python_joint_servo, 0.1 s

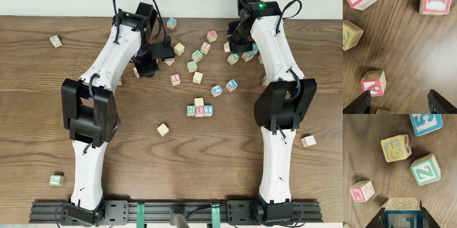R joints 5 146 142 -68 2 86, 563 -205 97, 30 -1 -95, -94 -16 -30, 29. L joints -17 135 123 -71 4 52, 467 101 93, 10 -9 -99, -93 -36 -6, 53. Camera 62 34 787, 32 -2 -95, 0 -100 2
right.servo_j([0.088, 2.555, 2.480, -1.182, 0.030, 1.505])
right.gripper.move(0.029)
left.servo_j([-0.293, 2.362, 2.145, -1.235, 0.064, 0.916])
left.gripper.move(0.053)

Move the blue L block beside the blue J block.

right.servo_j([0.076, 2.470, 2.345, -1.210, 0.141, 1.570])
right.gripper.move(0.019)
left.servo_j([-0.212, 2.462, 2.267, -1.260, 0.095, 0.942])
left.gripper.move(0.054)
